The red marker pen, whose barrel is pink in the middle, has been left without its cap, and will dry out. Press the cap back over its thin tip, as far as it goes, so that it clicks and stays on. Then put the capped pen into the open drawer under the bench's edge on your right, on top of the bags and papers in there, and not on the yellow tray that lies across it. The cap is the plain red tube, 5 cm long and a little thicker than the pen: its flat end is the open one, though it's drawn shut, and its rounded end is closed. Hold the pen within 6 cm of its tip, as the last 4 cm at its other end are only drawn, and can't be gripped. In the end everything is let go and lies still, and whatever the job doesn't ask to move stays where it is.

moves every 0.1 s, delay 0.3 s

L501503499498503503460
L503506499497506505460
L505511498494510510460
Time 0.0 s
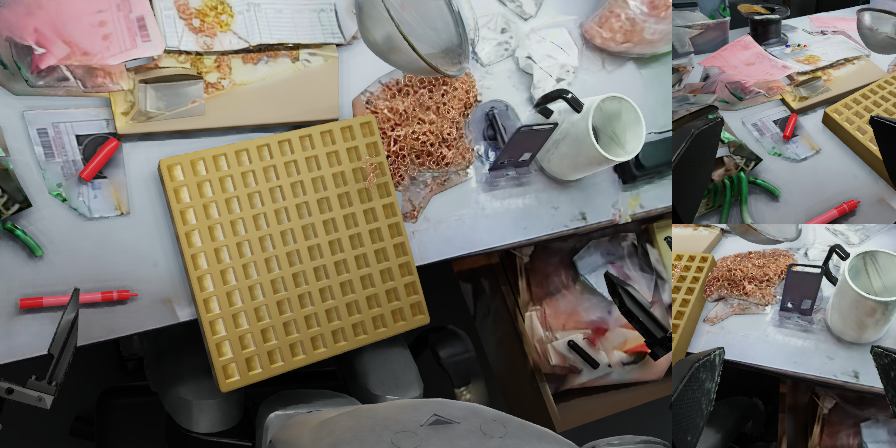C571 R620631256465557574591503541082e622630194 L481633252532525591595497468082e498641187

L507514498492513512473e485482486
L508516497490515515486e482477485
L510515498491517514495
L510513499492517513500
L508515497491516514500
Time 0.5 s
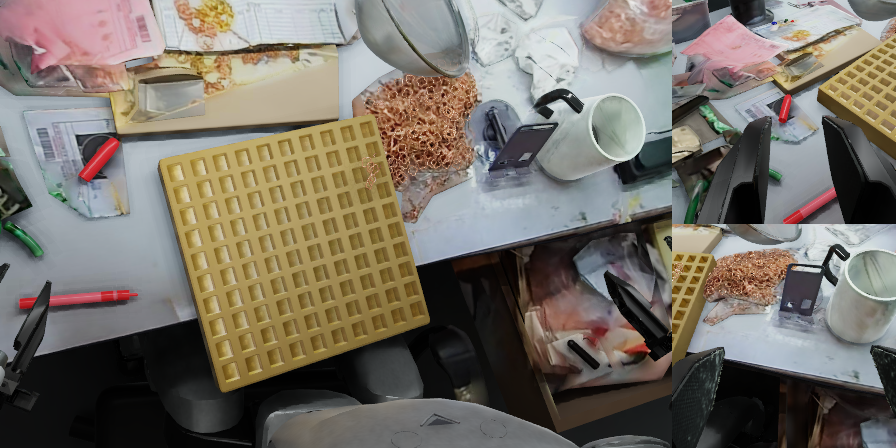C571 R620631256465557574591503541082e622630194 L483638251540541582589505454024e494637184

L507517496490516515500e483477495
L507517496490516515500e482475496
L507516497491516514500
L508514498493515512500
L506515497491515514500
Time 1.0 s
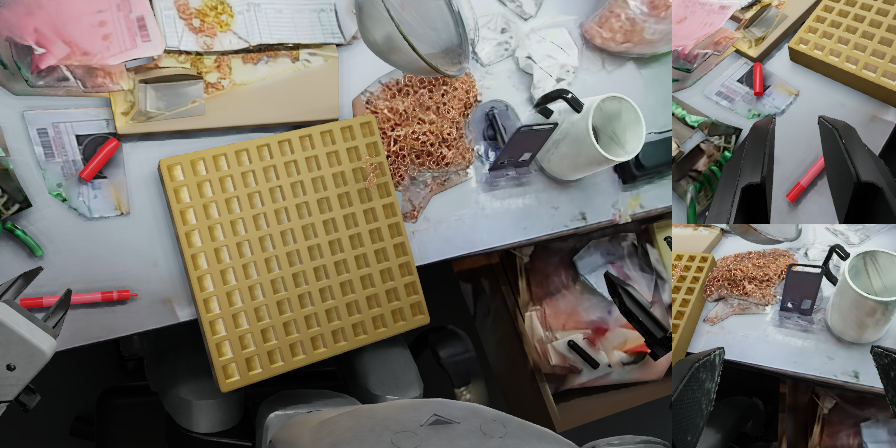C571 R620631256465557574591503541082e622630194 L487645250548562562572513431024e487629183

L505516496490515515500e484477507
L506516496491516515500e483474509
L506515496491516515500
L507514498492516514500
L505515498492515515500
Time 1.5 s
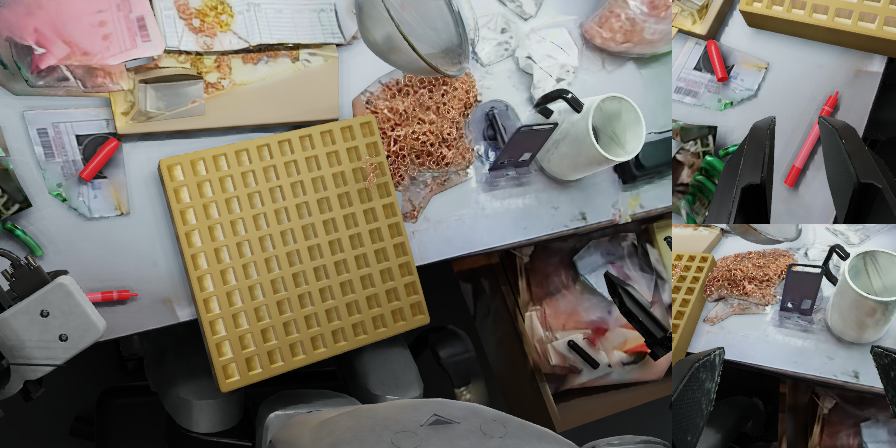C571 R620631256465557574591503541082e622630194 L491652248546579540550513414024e480621185

L505515498492514515500
L504514498492514514500
L502510499494509510500
L501509499495507508500
L502507500496506507500
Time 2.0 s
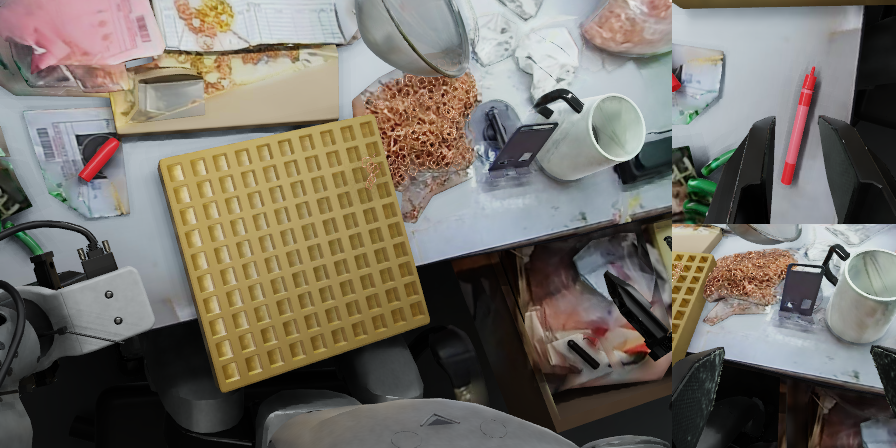C571 R620631256465557574591503541082e622630194 L494658247536592517525508403024e474613192

L501506500497507508500
L501506500497506506500
L500504500498504505500
L500503502498504505500
L500504501498504505500e498488513
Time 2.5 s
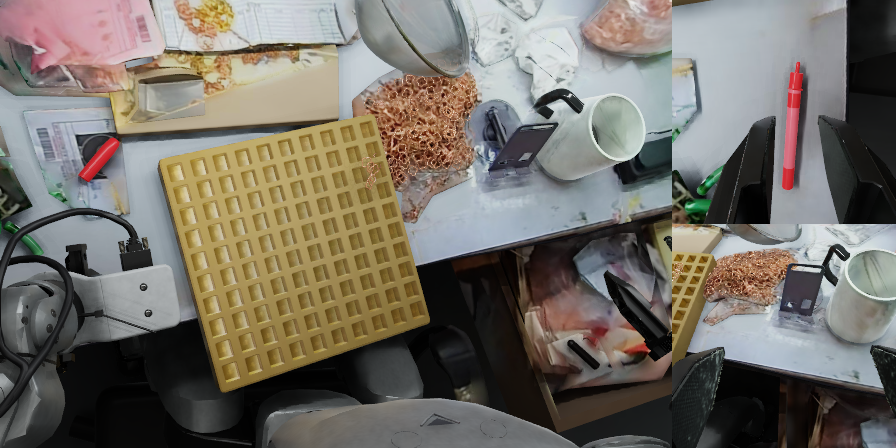C571 R620631256465557574591503541082e622630194 L496662246528596506513502401024e472608199

L500504502498505506500
L501503500498503503500
hold
hold
L500498503
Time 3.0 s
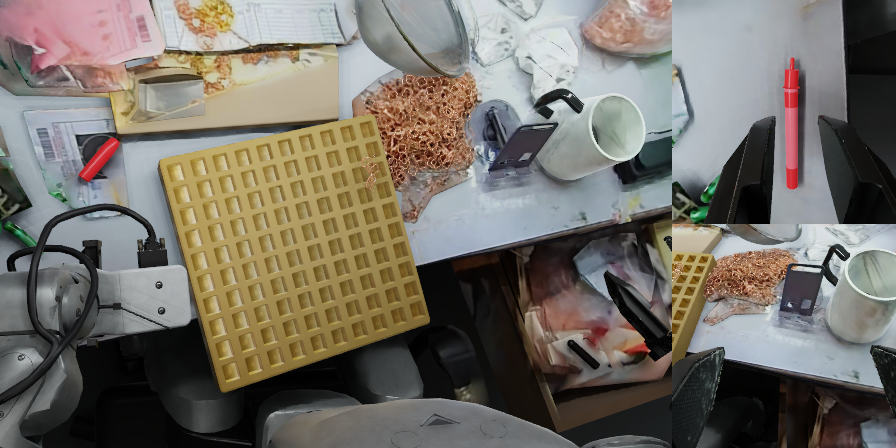C571 R620631256465557574591503541082e622630194 L496664246520598500506499400024e471605204

L499497503
L499498503
L500498503
L500498504
L500498503
L499498503
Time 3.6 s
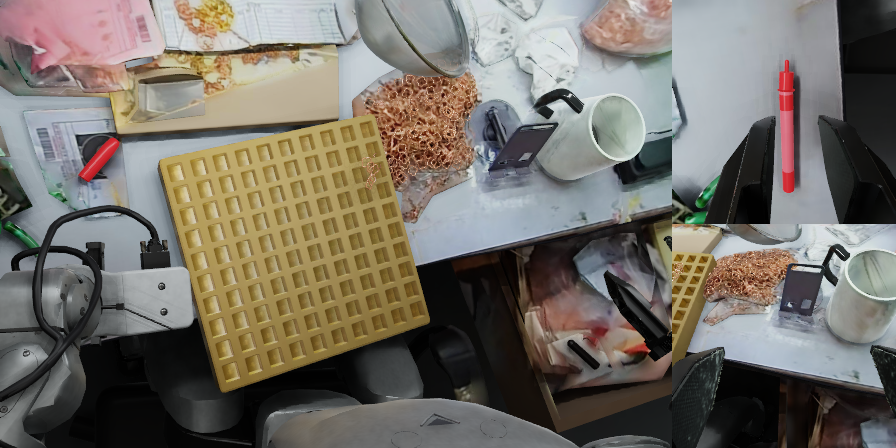C571 R620631256465557574591503541082e622630194 L496664245521598499506498400024e471604204

L499498502
L499498502
L499498503
L500498503
L500498503
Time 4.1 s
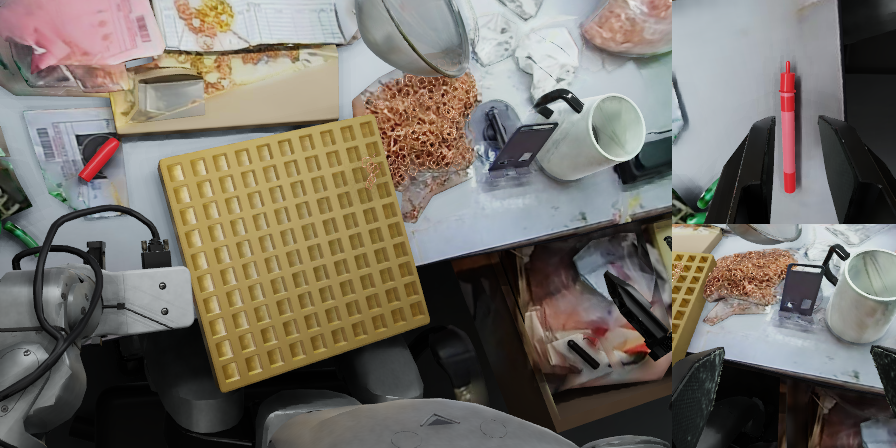C571 R620631256465557574591503541082e622630194 L496664245521598499506498400024e471604205

L500498503
L500498503
L500498503
L499498502
L499498502
L499498503
L500498504
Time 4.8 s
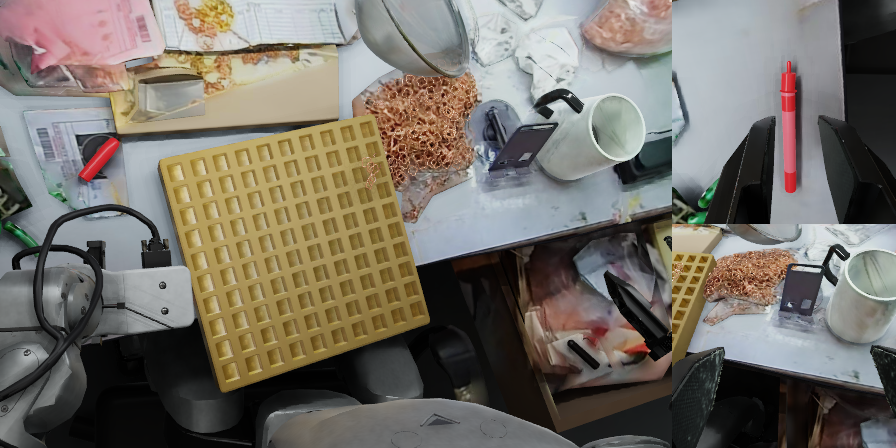C571 R620631256465557574591503541082e622630194 L496664245521598499506498400024e471604205

L500498503
L500499502
L499498503
L500498503
L499498503
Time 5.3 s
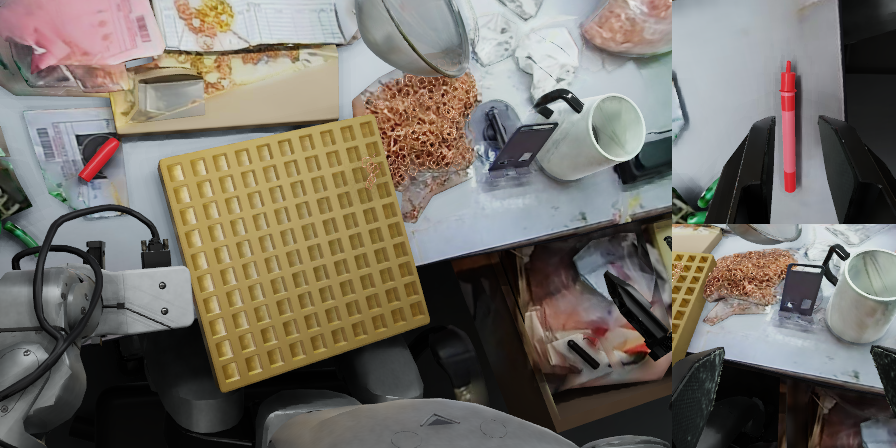C571 R620631256465557574591503541082e622630194 L496664245521598499506498400024e471604205

L500500503
L499503503
L499505502
L499504502
L499504503
L498504504
L497505503
L498504503
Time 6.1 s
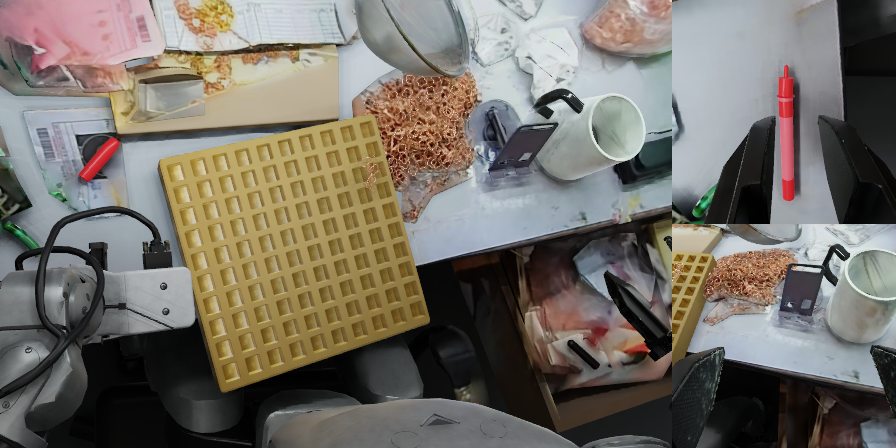C571 R620631256465557574591503541082e622630194 L497666245522598499506498400024e471605205

L498504503
L498505503
L498505503
L498504504
L498504504
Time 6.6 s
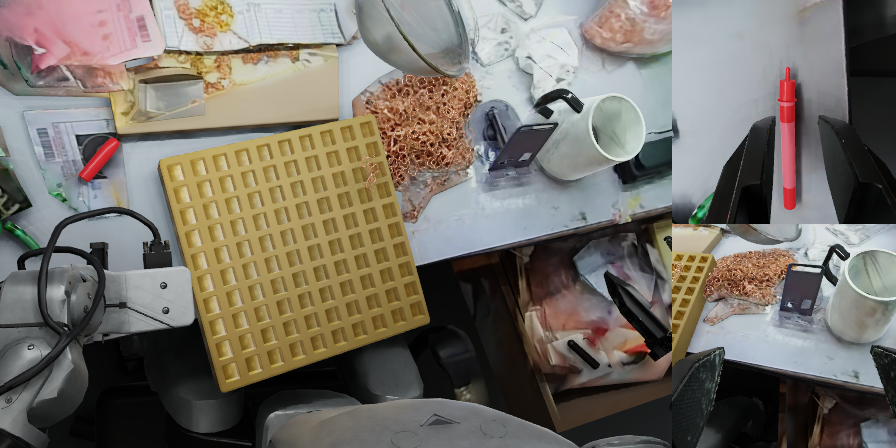C571 R620631256465557574591503541082e622630194 L497668245522598499506497400024e471606205

L498505503
L498505503
L498504503
L498504504
L498504504
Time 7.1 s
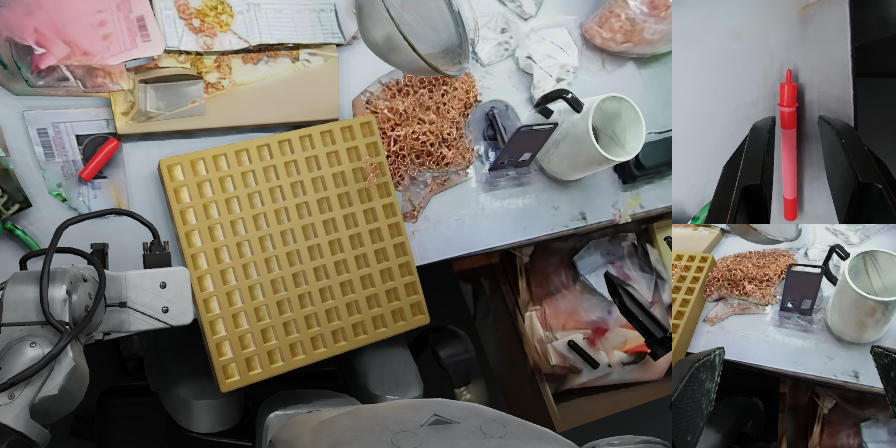C571 R620631256465557574591503541082e622630194 L497671245522598499506497400024e471608206

L498505503
L498504503
L498504503
L498504504
L498503504
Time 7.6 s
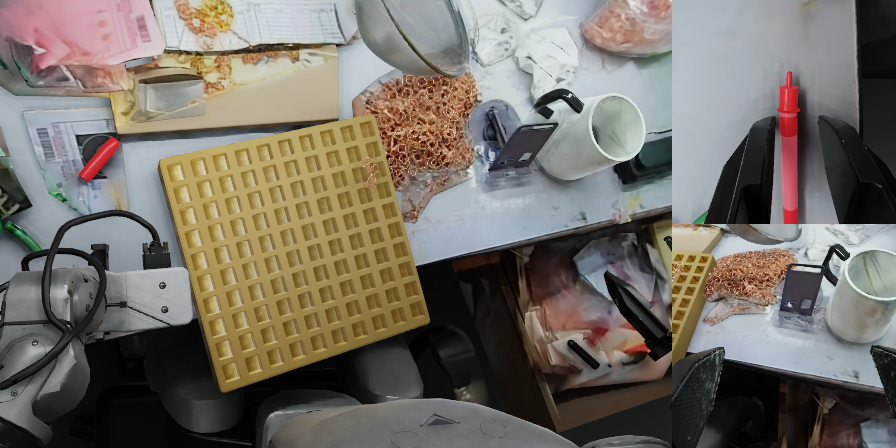C571 R620631256465557574591503541082e622630194 L497673245522598499506497400024e471610206

L498505503
L500500500500500500500
hold
L500499499
hold
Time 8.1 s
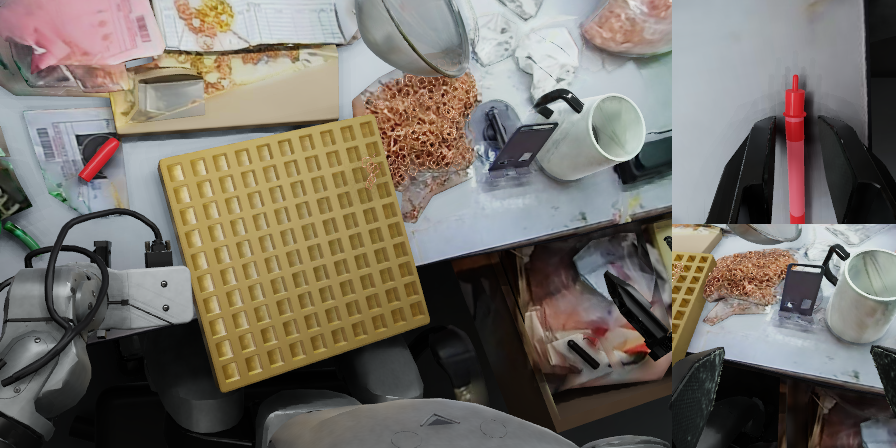C571 R620631256465557574591503541082e622630194 L497673246521598500504499400023e472611206

L499500500500499500477
L499500500500500500477
L499500501500500500489
L499500501500500500491
L499500501500499501491
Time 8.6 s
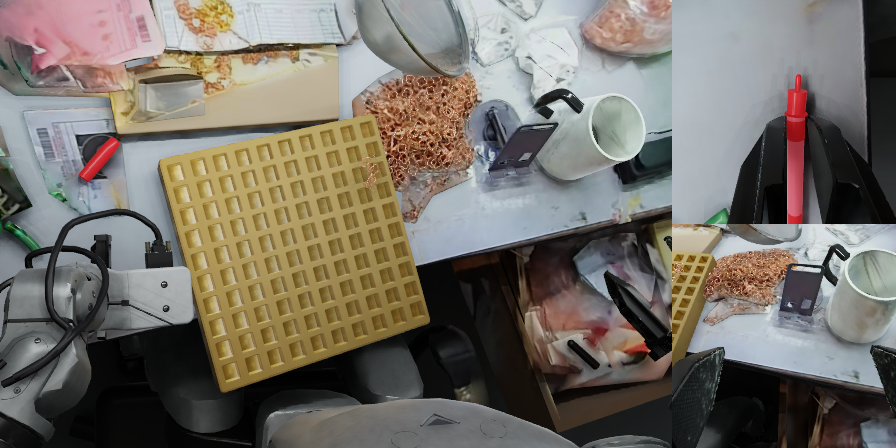C571 R620631256465557574591503541082e622630194 L497673246521598499504498400010e472611206

L499500501500499501491
hold
hold
hold
hold
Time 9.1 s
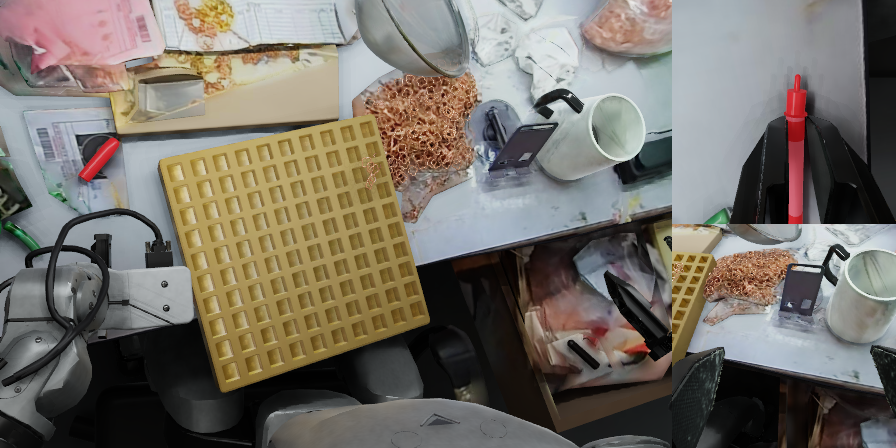C571 R620631256465557574591503541082e622630194 L497673246521598499504498400010e472611206

R494500501500500501460 L500494502500499499491
R488501503500500502460 L500488502500499498491
R488501503499499502460 L500487503500499498491
R487502502499499503480 L503485506499498495491
R485502502498499505492 L505484507498496493491
R482501503498499506500e503499504 L504482507498495492491
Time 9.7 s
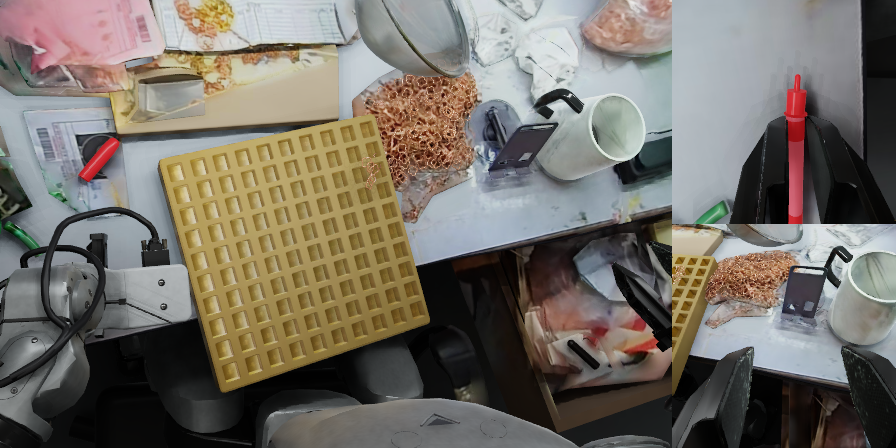C571 R617631257465556575591504540037e622630195 L497671246522598499507497400010e471610206

R481502503498498507500e503499506 L504481507498494492491
R484501502498498506500 L503484507498496494491
R485501503499499505500 L505484508498496494491
R484501503498499506500 L506485508497495493491
R481500502498498507500 L508485507497494492491
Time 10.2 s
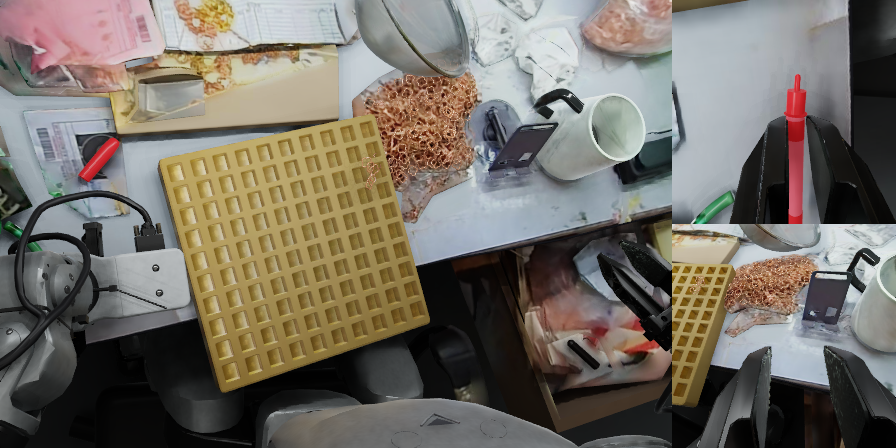C571 R611631258459555573590512541029e623630197 L499665247532595496512492401010e471608207

R479499502498497508500 L509484508497493492491
R483499501499497507500 L507487507497495494491
R483500502499498506500 L508488508497495493491
R483500503499498506500 L510491507496495493491
R479500502498497508500 L512490507496494492491
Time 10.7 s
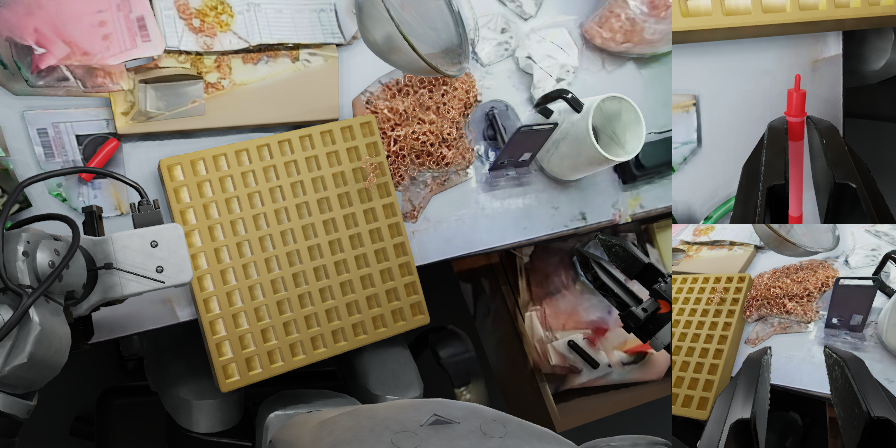C571 R605632259455554571589519542029e624629198 L502659251542591495518487403010e471609209

R479501502498497508500e504490491 L512490507496494492491e501498509
R483500502499497507500e504487486 L509492506497495493491e500496507
R484499504499498506500 L510492507497495493491
R482496506501498507500 L512492507496494493491
R480498504499498508500 L514490509496493492491
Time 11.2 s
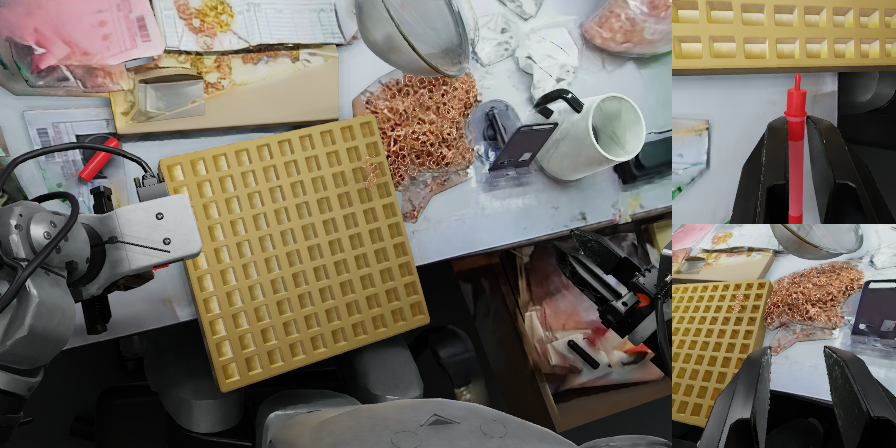C571 R599634260450553569587527542029e624628198 L507656253552585494523480405010e472611213

R480499503499498508500e504491496 L513491508496493492491
R483499502499498507500e504489495 L510492507497495493491
R484499503500499506500 L510492507497495494491
R483498504500499507500 L511491508497495493491
R481498504499498507500 L513490509497494492491e502500509
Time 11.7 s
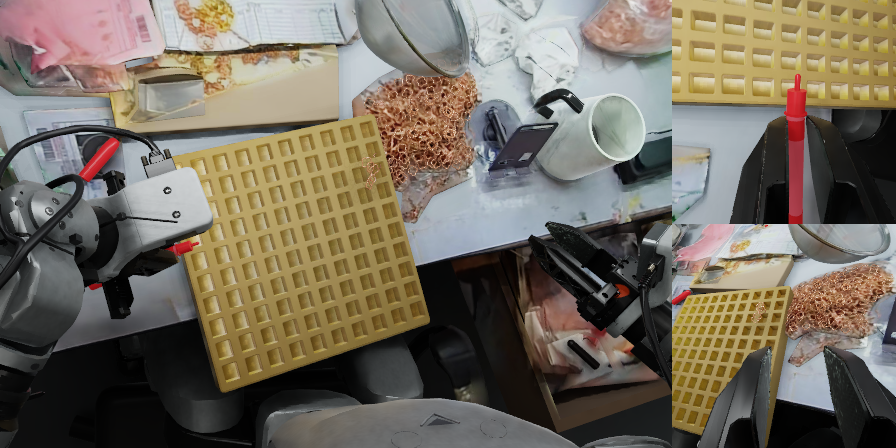C571 R592634261445550567583535543029e626625196 L512653256561579494528472408010e472612216

R480499503498498508500 L513489510497494492491e502500509
R483499502499498507500e505493502 L510491508497495493491
R483499502499499507500e505492501 L511491508497495493491
R483499504499499506500 L511491509497494493491
R482498505500499507500 L514489511497494492491
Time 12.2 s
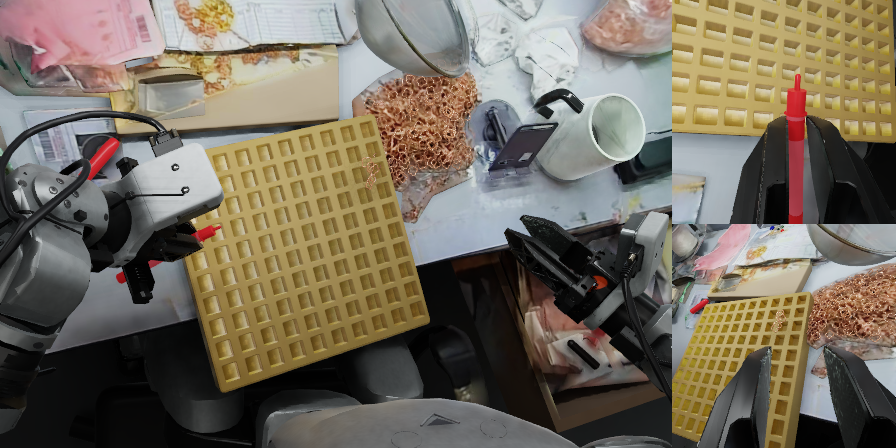C571 R585633263440545566579543544029e627624197 L517650260569572495531464412010e473614220

R481499503499498507500 L513489510497494492491
R485499501499499507500 L510490509498495493491
R484500502498499507500e502499506 L510490509498495493491
R483499502498499507500e503499507 L512488511498494492491
R481499503499498507500 L514486511498494492491
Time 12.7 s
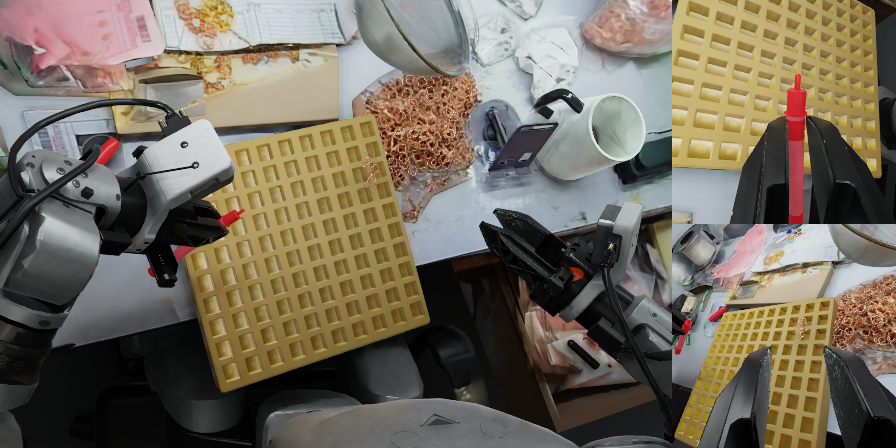C571 R579634265436541565575549544029e628624199 L522648262576565496534455417010e475617223

R481499503499498508500 L513486511498494492491
R485500502499499506500 L510488509499495493491
R486501503499499505500 L510488510499495493491
R485500504499500506500 L511487510499494492491
R482500504499499507500e498506511 L514486511498494491491
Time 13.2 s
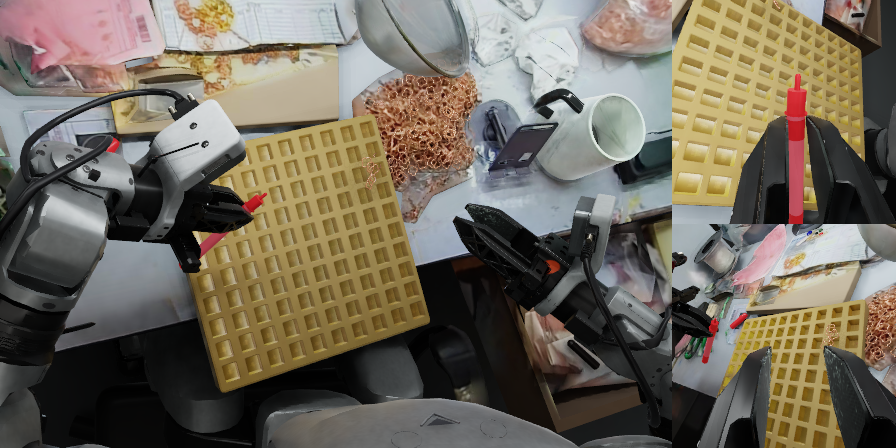C571 R572634266430536562569557544029e627626203 L527645266583556499535448422010e477620226

R482500503498499507500e497506510 L514486511498494491491
R486501502498499505500 L510488510498495493491
R486499503499499506500 L510488509498495493491
R485500503499499506500 L511487510498495492491
R483500504499499506500 L513485510499495491491
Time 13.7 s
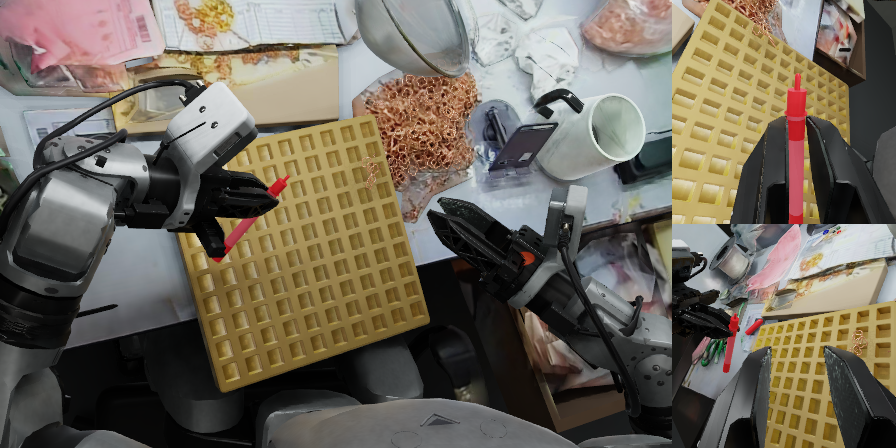C571 R565634267427531561564563544029e626629207 L533643269588548504535441428010e480624229

R484500503499499506500 L512486510499495492491
R486500502499499505500 L511486509499495493491
R487500502499499505500 L510487508499496494491e502499504
R487499502499499505500 L508487507499496494491e500497503
R488499502500499504500 L508488506500497494491
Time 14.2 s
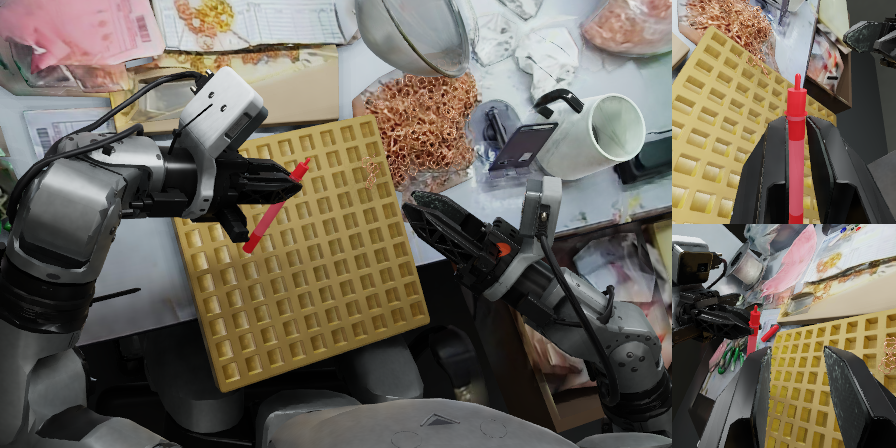C571 R559635268424527559558569543029e622634210 L537640273592539509534434433010e483627231

R489499501500499504500 L510488506500498493491
R490498501500499503500 L509488506500498494491
R491497501500499503500 L507489506500498494491
R492497501500499503500 L506489505500498495491e499497502
R492498501500499503500 L505489505501498496491e497495501
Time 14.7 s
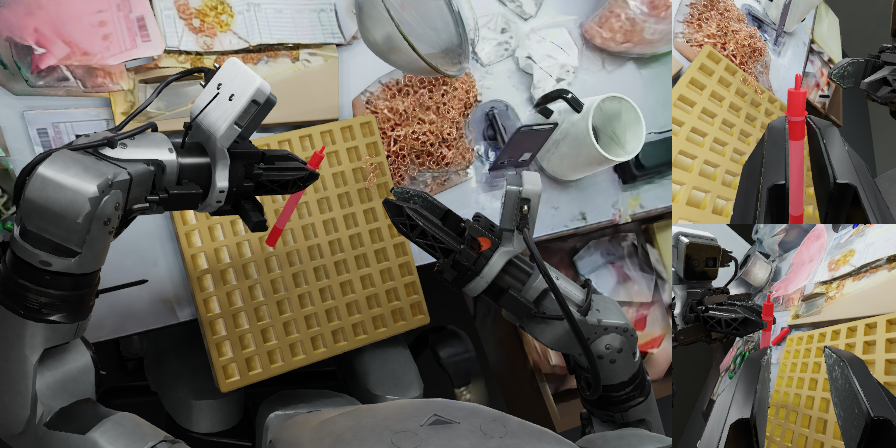C571 R555635269422524558554573542029e619637212 L540638275593534512534430437010e485628232

R492497501501499503500 L506490504501498496491
R493497501501499503500 L507490503501499495491
R494497500 L505490503501499496491
R494496500501499503500 L504490504501499496491
R493495500501499503500 L504490504501499496491
